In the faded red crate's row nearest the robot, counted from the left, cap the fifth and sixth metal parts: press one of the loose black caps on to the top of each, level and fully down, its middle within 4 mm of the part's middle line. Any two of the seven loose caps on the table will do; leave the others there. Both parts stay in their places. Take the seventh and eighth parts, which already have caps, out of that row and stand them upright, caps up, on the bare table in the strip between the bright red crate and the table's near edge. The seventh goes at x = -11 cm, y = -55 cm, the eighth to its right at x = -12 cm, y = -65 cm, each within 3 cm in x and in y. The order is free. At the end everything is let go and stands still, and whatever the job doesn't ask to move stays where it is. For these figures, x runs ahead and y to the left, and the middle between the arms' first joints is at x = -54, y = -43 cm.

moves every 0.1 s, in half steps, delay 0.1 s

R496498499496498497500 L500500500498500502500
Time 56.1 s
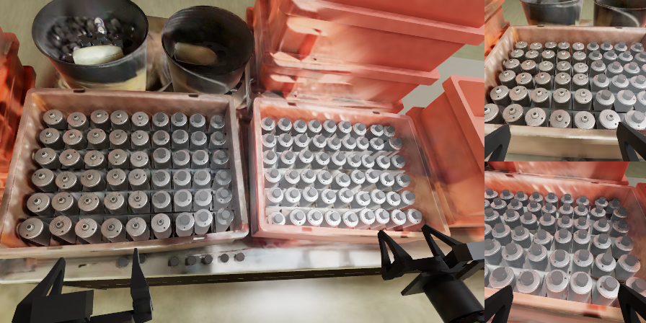C562 R597615278489539591599496514089e613599121 L472610263487536592599500514089e501600106

R494496499493498493500 L496506497492502501500
R486492500486494486494 L494506497487504506494
R481484505481490479494 L494502497484504510494
R476476509480484471490 L492502499480508513490
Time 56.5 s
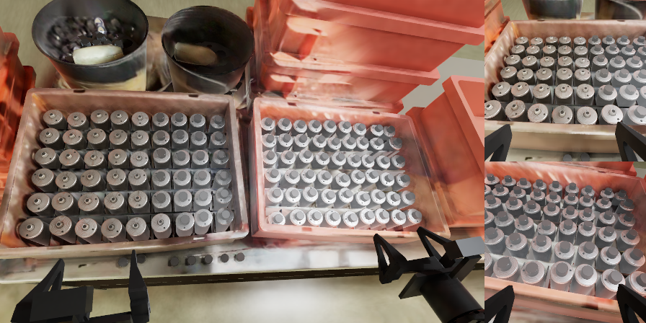C562 R594616277490551586598490518083e617600124 L471610262486542590599505513083e498600107

R472470510481480465494 L496502497478510515494
R464466509480474461489 L492500499475514519489
R462464511480468457492 L490500497474516523493
R458460514483462453488e357534550 L490500499476520527489
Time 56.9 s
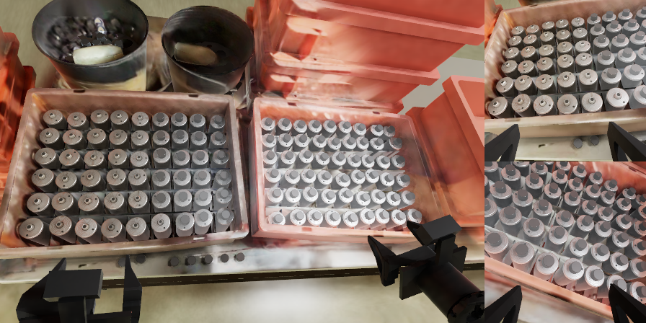C562 R587611278489564576588470537069e623602135 L471611261488555583598517503069e486601110

R447468506476456446493e359536562 L488500498476524529493
R414480495465442436489e412532592 L486500496473528530488
R413478499465432424493e482528635 L482498495472530536493e469506532
R414478506468424416488e523522661 L481498493470536540489e509516536
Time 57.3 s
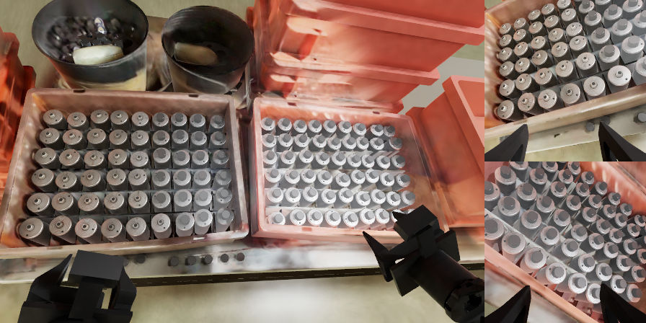C562 R580609279487568572576460551056e617605141 L470611261490563577594532486057e470600113

R412482505469418411492e539516676 L485504490466538539493e498514540
R410490505471414409488e538510679 L486506488466542541488e438494539
R418494508473412411493e532504681 L475502488467546546493e383472539
R424494511476412416489e528496678 L465496491473548545489e359458536
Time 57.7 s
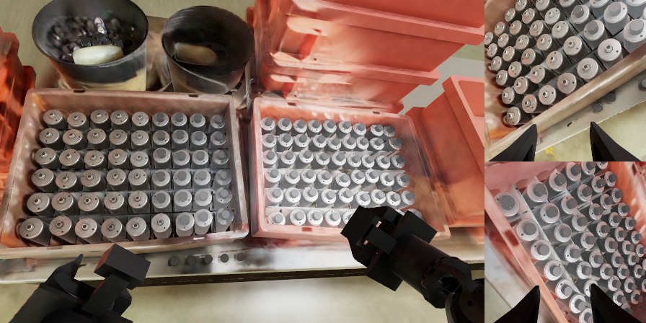C562 R564608279485580558533448579038e619608160 L470611259492575566577547456040e463599119

R427494514479414422494e525488675 L467494493476548543494e364450533
R429496514480412428492e520480669 L473498490478548539492e378448531
R429496516483412435500e514474664 L475498490478548537500e390448530
R428494520484412441500e507468659 L471498492481546536500e403448528
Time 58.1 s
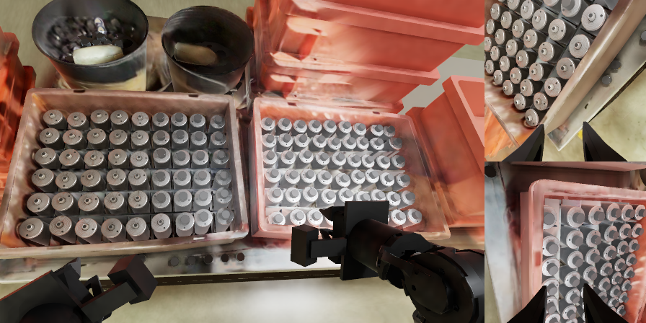C562 R553608279489588546488452587029e621607178 L467611258493581559552553433030e445593124

R428494520484412447500e500462654 L473496494483544532500
R426494522483412453500e530436684 L475496494482546530500
R424492521482412457500e541412700 L477498491480550529500
R426494523482406457500e540396708 L472496496479554531500e418434536
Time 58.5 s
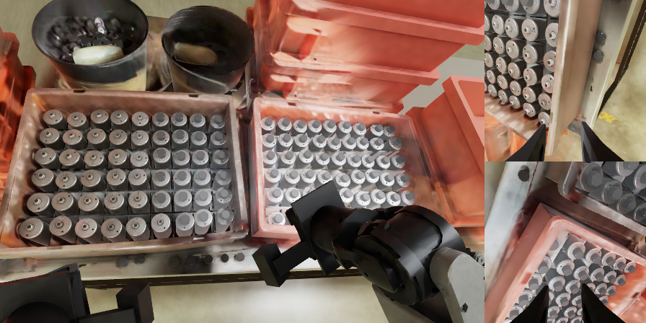C562 R541608279491593535445466576027e622602198 L465610256494586551514551415029e428582129

R424496523480398457500e526384710 L472496496479558531500e425434540
R416496524478392456500e505380703 L474498496480560529500
R409496525476386458500e483378696 L475496494480560527500
R405496527475388462500e466376687 L472494496480560525500
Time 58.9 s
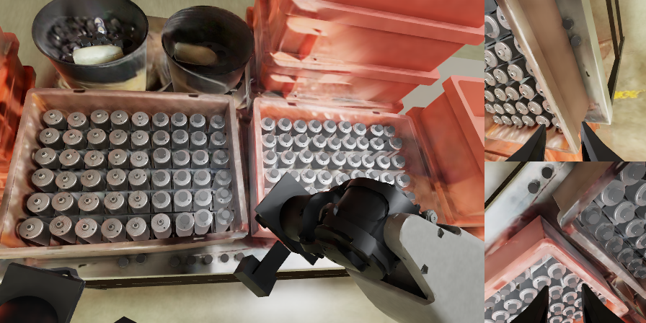C562 R532608279492596527420478555027e624594216 L463610254496591540467537413029e415571137

R399494528473390466500e450376677 L476494498480560523500
R395492529472398472500e435376664 L478494501481562521500
R390490530471406476500e421378652 L478494501481562519500
R387488528470420482500e409384636 L476492500483558518500
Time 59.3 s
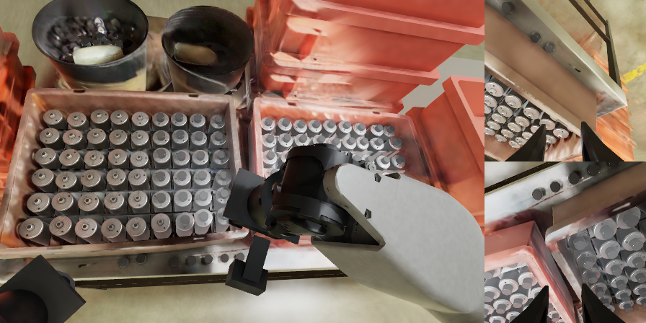C562 R521610281497599513402494520027e619583234 L461610252498596527423516438029e406560144

R383486525471434488500e401390621 L476492500484556516500
R391486526473452492500e402398603 L480494501482550510500
R401488526475468494500e407408585 L482494501483542508500
R418496520481482495500e422424563 L481494503483532504500
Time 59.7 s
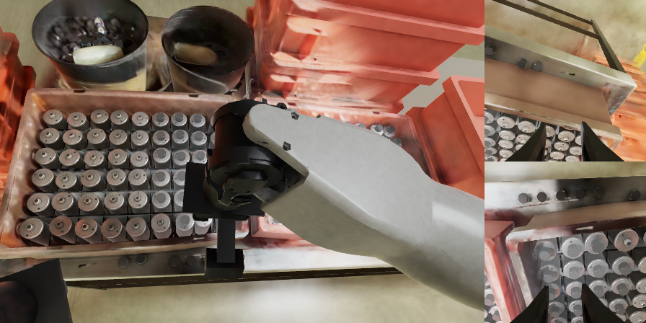C562 R507611282500600497400500495027e609571247 L459610251499599516405504470029e403555150

R437504515486492498500e441442546 L486496502484528502500e485470534
R466508509 L486496502484520502500e483466536
R488512502 L481492503484514502500
R504522501e508474517 L478486511488506500500
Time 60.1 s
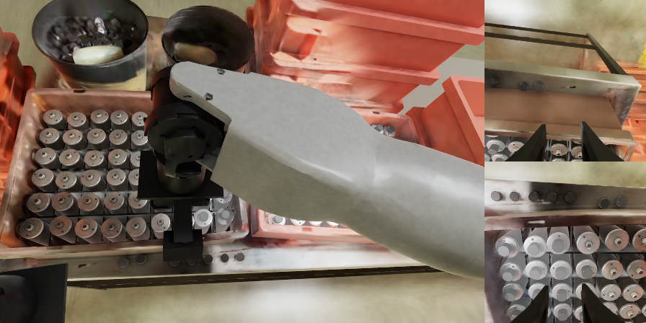C562 R497611283500600492400499490027e600562254 L459611249501600502401501487029e401552155

R504522499e511464524 L482490510490500501500e488470529
R505510505 L490496503490498501500e486466526
R499496518 L490496501490498499500e487466522
R501506506e504472517 L482488512
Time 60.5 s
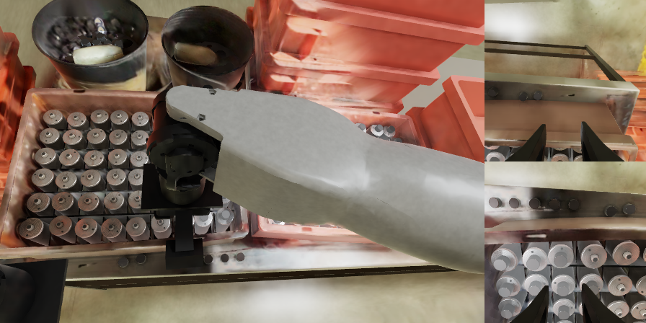C562 R498615283500600492401499490027e601559256 L459611248502600494401501489029e400548159

R502514498e503470519 L482488514
R506514503 L489496504
R500502512 L494500499e491476507
R501502506 L494502499e491476507
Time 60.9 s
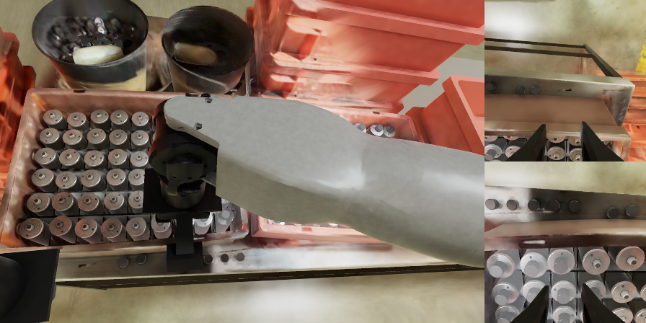C562 R498619282501600491401500490027e602556258 L458610249502600495401502488029e399546161

Re499488508 L489494506
Re499486508 L490490511
R501498504
R499492508 L503506494
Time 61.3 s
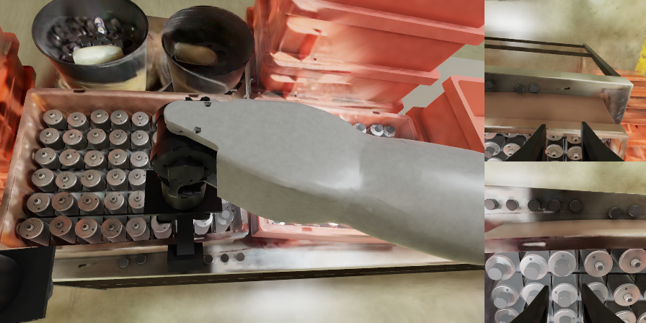C562 R498620281501600491401500490027e602555259 L456608251502600496401501487029e398544161

R499494504 L501506494
hold
hold
hold
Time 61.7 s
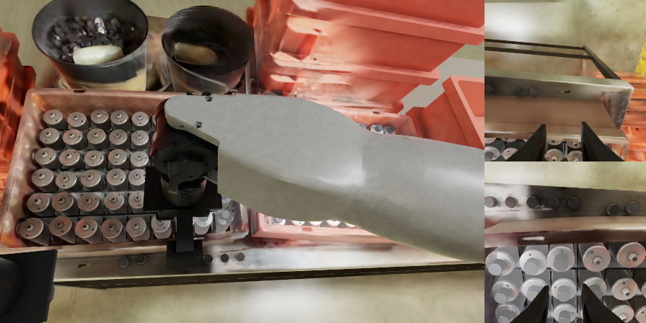C562 R498620282500600491400500490027e602555259 L456609250502600495401501487029e398543161

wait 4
R500508502
R502516500
R502530500
R504540499e498502500
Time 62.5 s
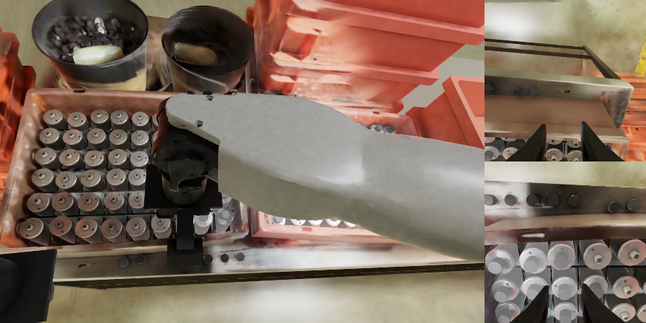C562 R498620283500600492400499491027e602555259 L456609250502600495401501487029e398543161

R505546495e496504497
R505540495
R501526496
R501524494
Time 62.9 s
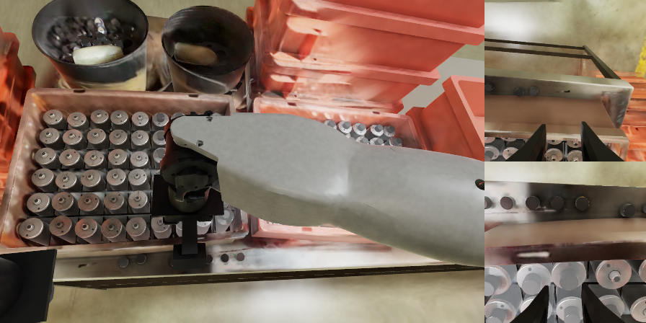C562 R500629283501600492400500492027e602556258 L456609250502600495401501487029e398543161

R499520494
R499520494
R499514494
R497506493
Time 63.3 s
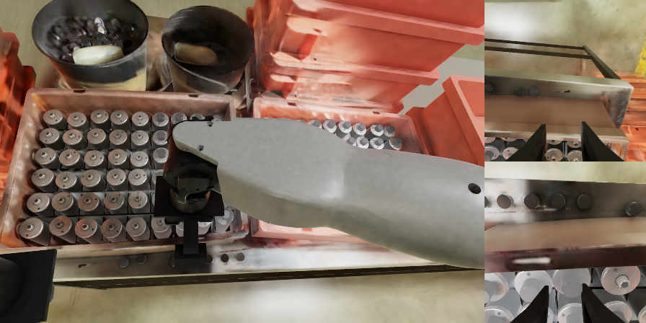C562 R500631283501600492400500492027e602557258 L456609250502600495401501487029e398543161

R497502495
R497502495
R497502495
R497502495
R499502496
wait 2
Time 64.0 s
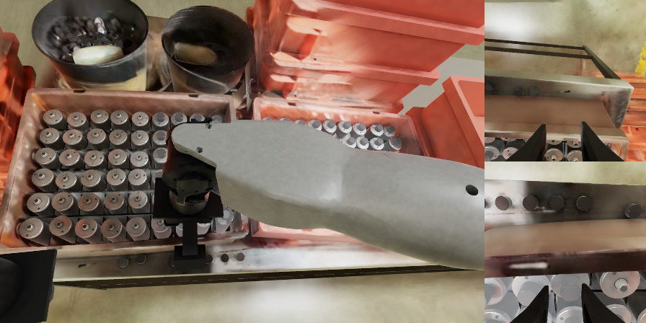C562 R500632282501600492400500491027e602557257 L456609250502600495401501487029e398543161

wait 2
R496502499
R494500499
R494500497498500500472
R496500499498500500472
R500500502500500500486
R502500502500500500486
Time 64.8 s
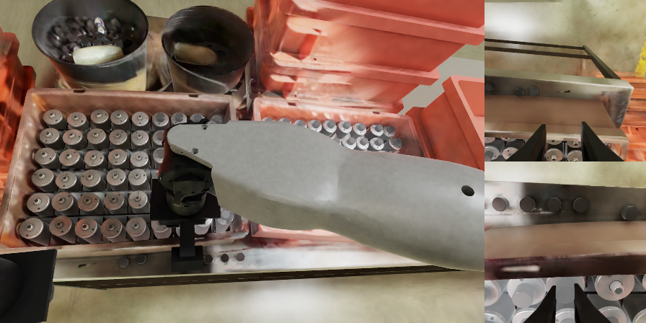C562 R499631282501600491400500491015e601557257 L456609250502600495401501487029e398543161

R502500500500500500486
R500488500
R500474502
R500448502
R500426502
R497392506
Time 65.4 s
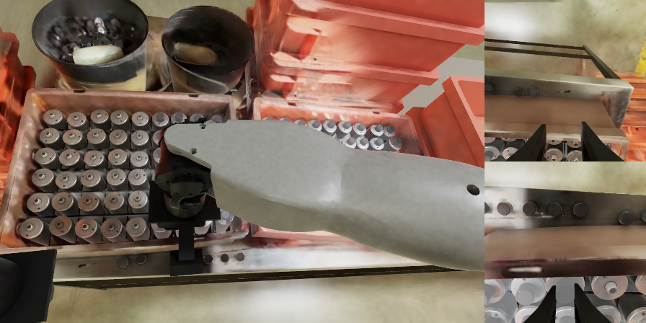C562 R499625280502600490400501490015e602555259 L456609250502600495401501487029e398543161

R497376506
R503362507
R509352505e522406540
R561394499502504500490e572412531
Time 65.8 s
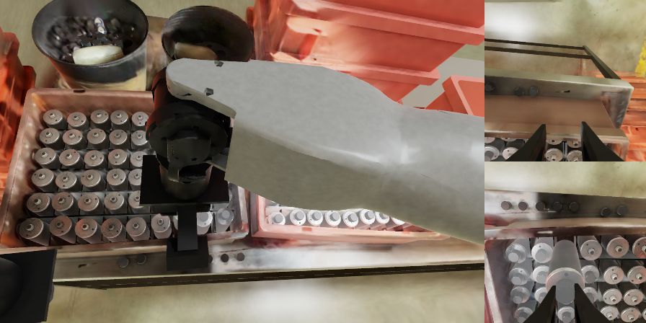C562 R499602279500599489401499490015e607545263 L456609250502600495401501487029e398543161

R614428494504506499490e619424517
R655466490502510498490e656448497
R676494487500514498490e671464477
R683500478500514500490e679470462
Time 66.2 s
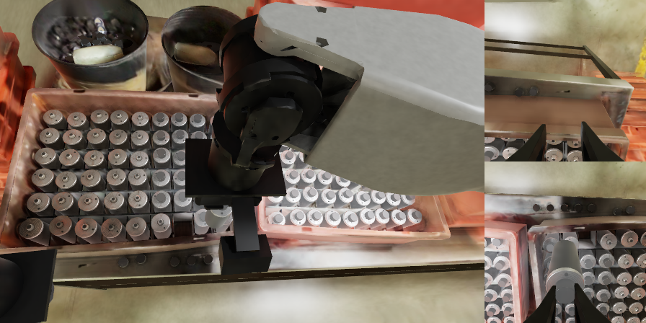C562 R518594278501600491400500494015e623535265 L456609250502600495401501487029e398543161

R688496471500514500490e686470444
R701496469502512500490e694470429
R713498469502510500490e701472410
R699542469502508500490e682496401
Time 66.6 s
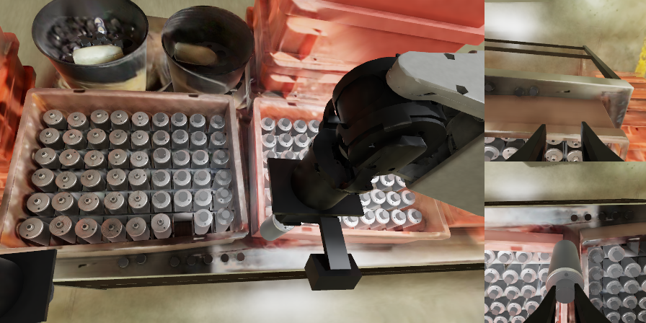C562 R539594274500600490400500498015e645533258 L456609250502600495401501487029e398543161

R686586471500508500490e663520395
R644628473e617550406
R601660470e570574421
R558652474e528578444
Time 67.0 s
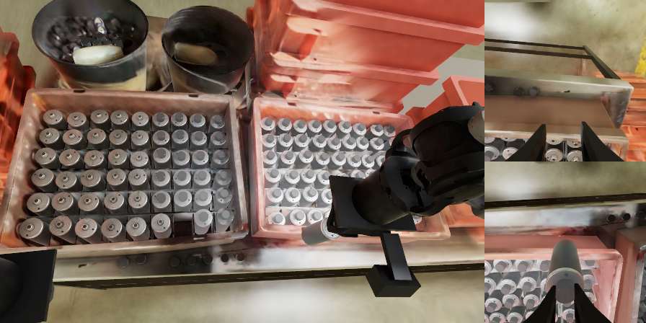C562 R561608273499600493400500502015e661537248 L456609250502600495401501487029e398543161

R519626481e499570465
R500582488
R494544497
R495520505
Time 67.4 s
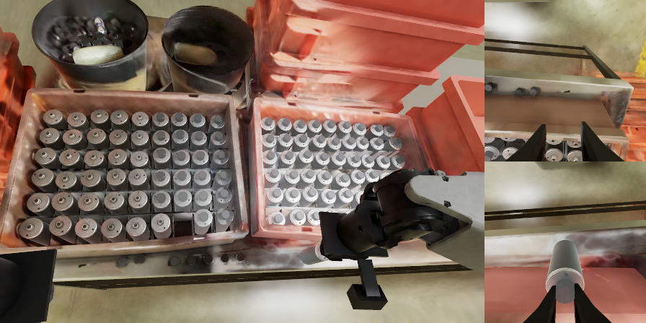C562 R563628269500599490400500502015e663547241 L456609250502600495401501487029e398543161

R499514506e496522489
R500508502e497520490
R501506496
R501504492
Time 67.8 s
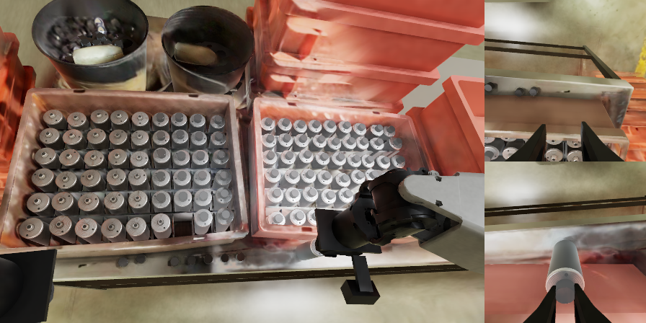C562 R563630270500600490400500502015e663550240 L456609250502600495401501487029e398543161

hold
R499494504
R499496504
hold
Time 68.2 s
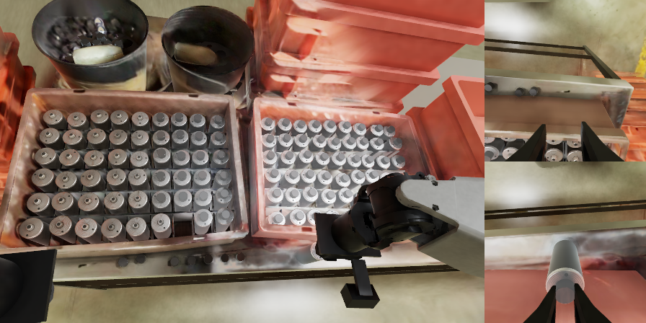C562 R563630270500600490400500502015e662550240 L456609250502600495401501487029e398543161

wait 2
R500504502
R500508500
R500512500
R501516496
R501518494
R501516494
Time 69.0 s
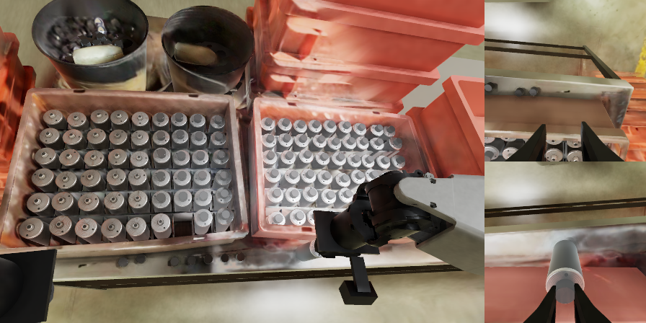C562 R563631271500600491400500502015e662551240 L456609250502600495401501487029e398543161

R503516492
R505516493e502516488
R503516490e502518486
R506520487
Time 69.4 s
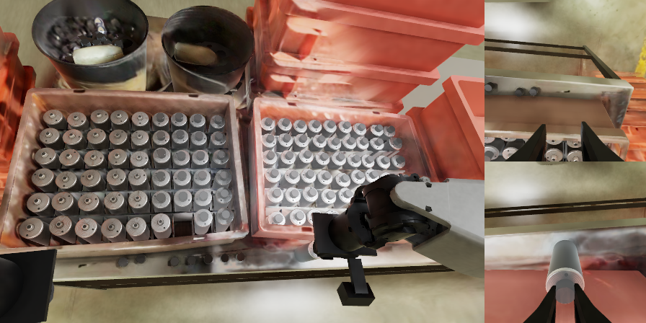C562 R563632271499600491400499502015e662552239 L456609250502600495401501487029e398543161

R506518489
R500500500
hold
hold
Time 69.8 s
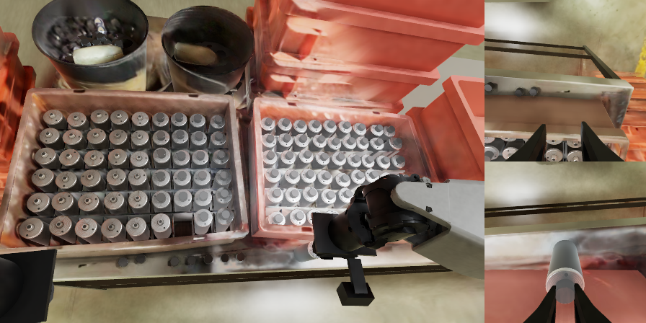C562 R563632271499600491400499502015e662553239 L456609250502600495401501487029e398543161

R503506496
R503506496
R503504496500500500519
R502504498502500500519
R502504498500500500517
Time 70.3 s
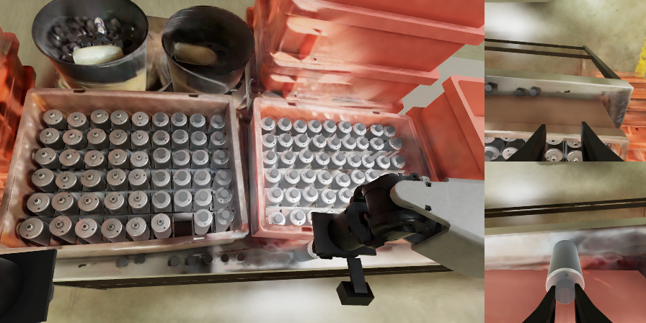C562 R563633271500600491400500502030e662553239 L456609250502600495401501487029e398543161

hold
hold
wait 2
R500486500
R500476498
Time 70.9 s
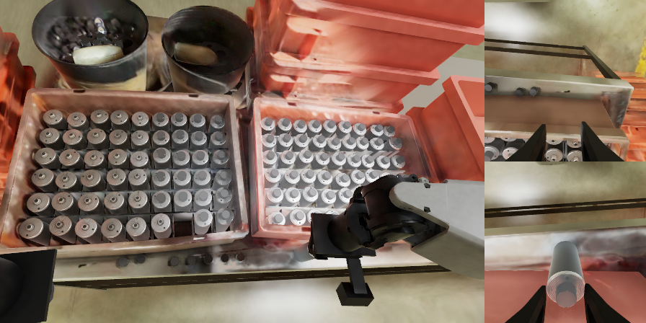C562 R563633271499600491400499502032e662552239 L456609250502600495401501487029e398543161

R499452496
R498432502
R478414513
R459406518
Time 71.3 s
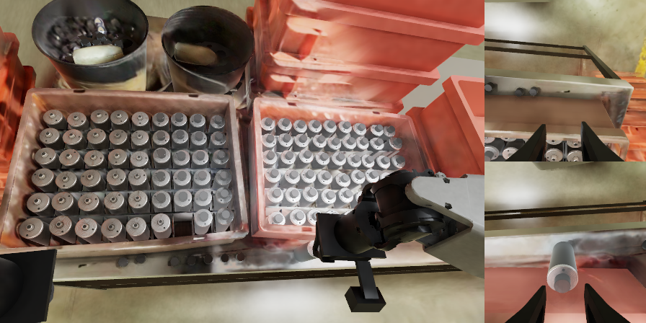C562 R562624269500599490400500502032e662550240 L456609250502600495401501487029e398543161

R419432529504496501500
R378458533504490503500
R357480536502488500500
R353488537502486500500e363500569
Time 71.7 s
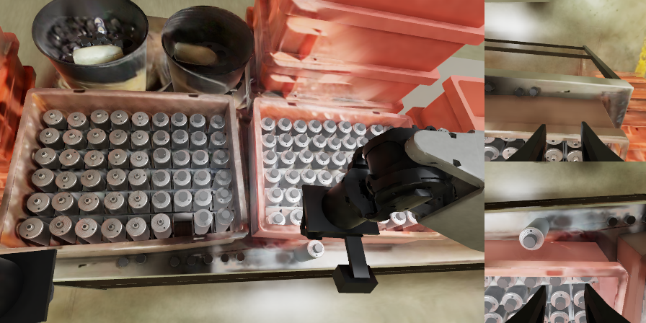C562 R545612276500600492400500499032e649548250 L456609250502600495401501487029e398543161

R351488541502486500500e357488566
R345484548504486501500e349482563
R346494546504490501500e347488548
R349510540502494500500e347494536
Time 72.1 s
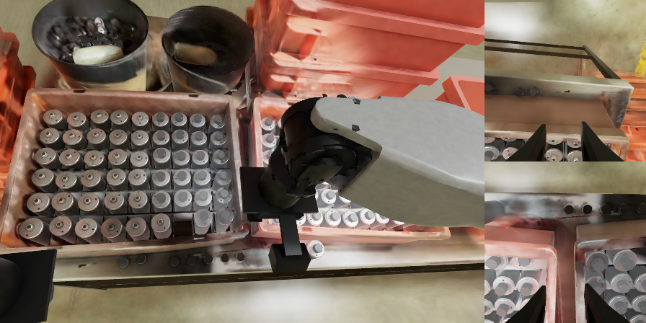C562 R524612283500600493400500493032e628548258 L456609250502600495401501487029e398543161

R386542522e380510517
R420568506e413524501
R464564495
R492550487
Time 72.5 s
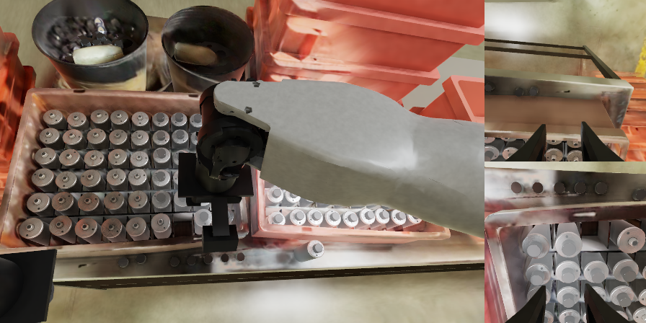C562 R506620285499600493401499490032e612550261 L456609250502600495401501487029e398543161

R510532499
R508522503
R502510500
hold
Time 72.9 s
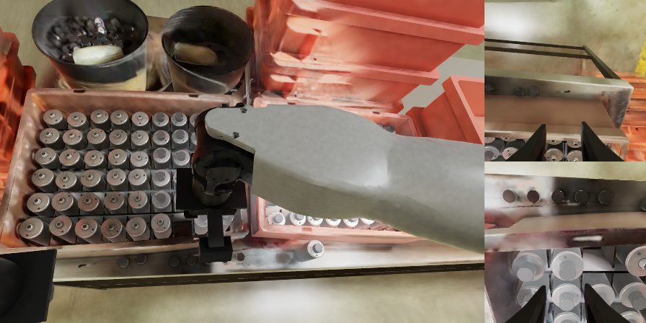C562 R508625285501600493400500491032e611552260 L456609250502600495401501487029e398543161

hold
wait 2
R498510500
R494518499
R496526497
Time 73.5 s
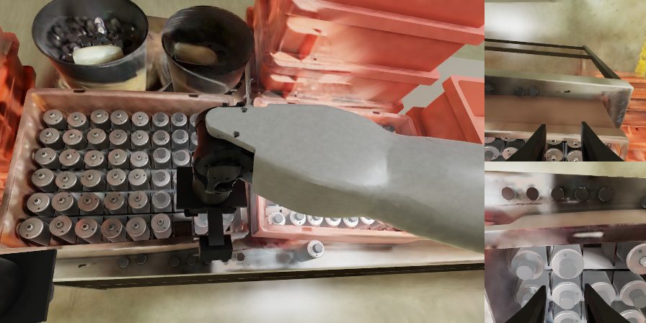C562 R508626286500600494400500492032e610553259 L456609250502600495401501487029e398543161

R497530492
R497524490e496526485
R499518492e498526486
R499512492
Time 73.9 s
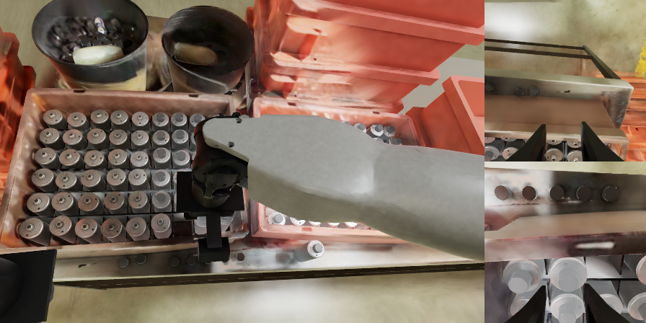C562 R508631285500600493400499492032e610556258 L456609250502600495401501487029e398543161

R501506494
hold
hold
hold
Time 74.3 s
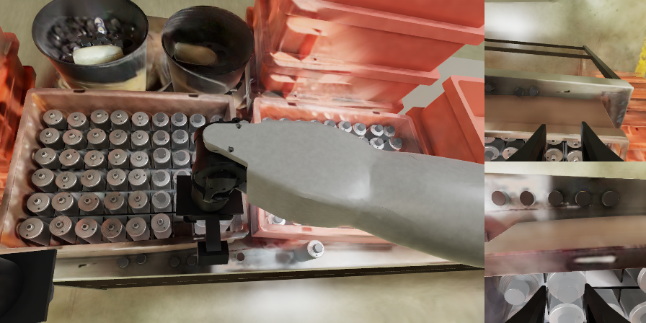C562 R508632284500600493400500492032e610557257 L456609250502600495401501487029e398543161

R500500498500498500467
R500500498500498500467
R500500500500500500481
R500500500500500500485
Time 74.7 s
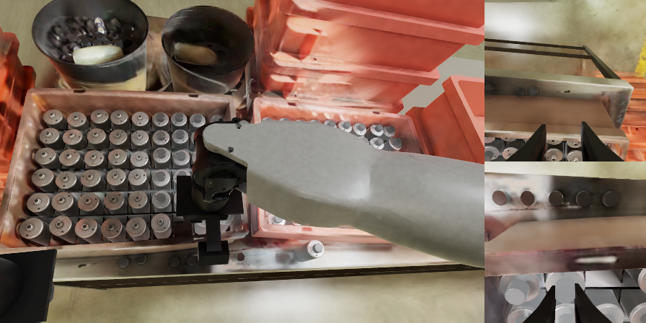C562 R508632284500600493400500491015e610557257 L456609250502600495401501487029e398543161

R500500500500500500485
R500500500500500500485
R500488500
R500476500
R500454500
R497434504
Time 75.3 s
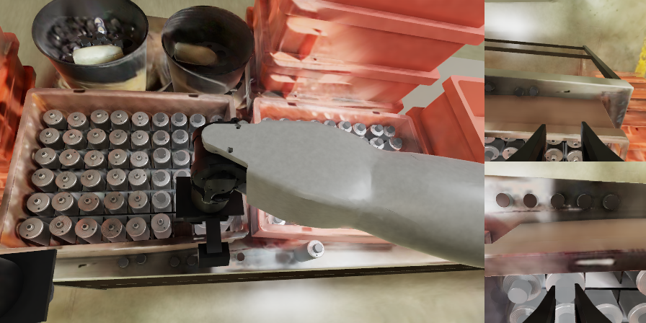C562 R508629283502600492401501490015e610556258 L456609250502600495401501487029e398543161

R497406506
R501392508
R501376508
R499364508e513414536
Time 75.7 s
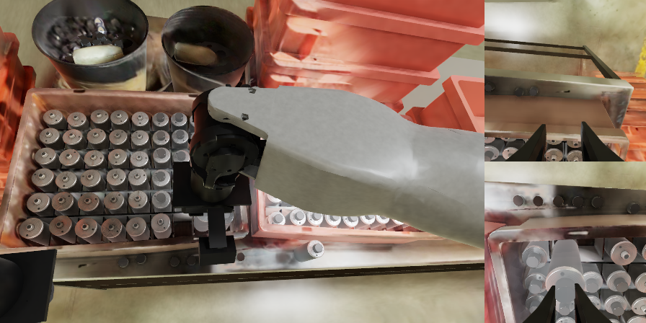C562 R508613283501600492400501490015e612550261 L456609250502600495401501487029e398543161

R538388500e552412530
R581406498e590416517
R624448496504506501490
R646486497502512498490
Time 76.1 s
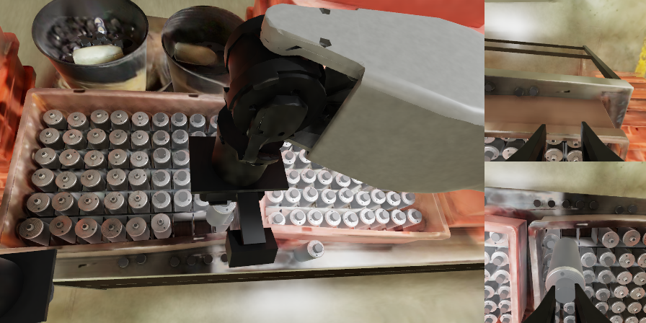C562 R518591282499600493401499490015e624536264 L456609250502600495401501487029e398543161

R654508484500512498490e645472461
R655510474498510500490e649470451
R661504475500510500490e653470438
R669494480502512502490e659472424
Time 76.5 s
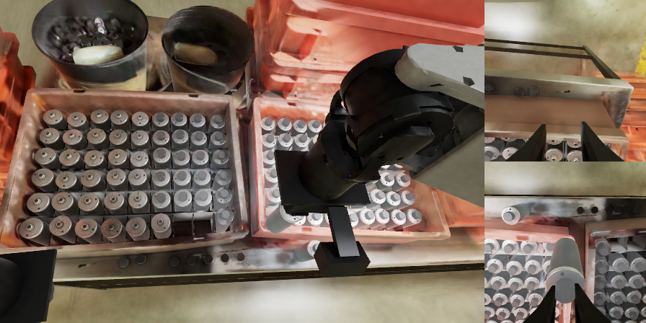C562 R539594278501600492400501495015e644533259 L456609250502600495401501487029e398543161

R679494478502510502490e663472407
R692500474500510500490e668474389
R700510471500508500490e668476373
R707518466500506500490e666476359
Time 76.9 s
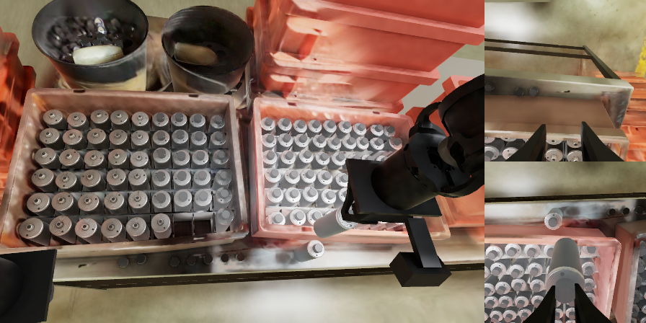C562 R562593276500600494400500499015e665529247 L456609250502600495401501487029e398543161

R681566468e635500368
R656608470e604522382
R613638474e566544411
R568648476494504497490e527556443
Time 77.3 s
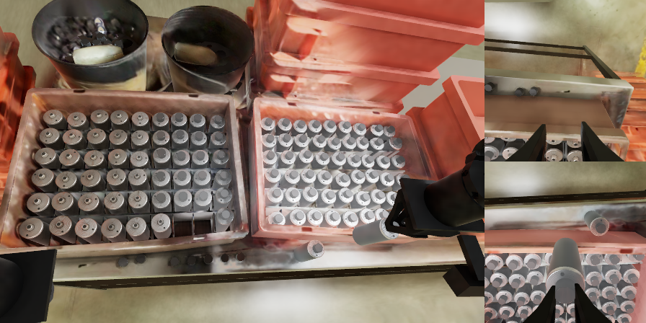C562 R585605274499600496400499501015e679531234 L456609250502600495401501487029e398543161

R529628482e500556474
R498602486
R491564491
R494538501
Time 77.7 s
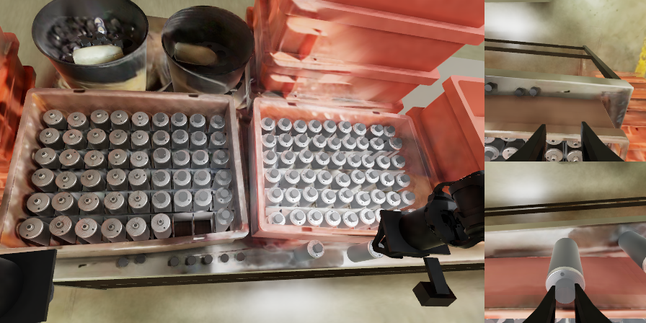C562 R588626271501600492400501502015e681539228 L456609250502600495401501487029e398543161

R498524502
R500520500e497518492
R500510500e499514492
R501508494
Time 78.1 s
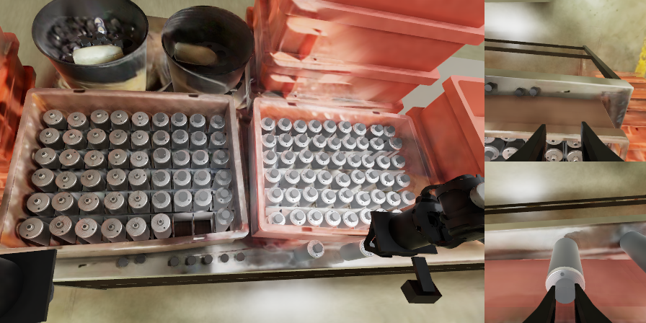C562 R588629272500600493400500502015e680541228 L456609250502600495401501487029e398543161

R501504496
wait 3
R500504502
R500508500
R500512500
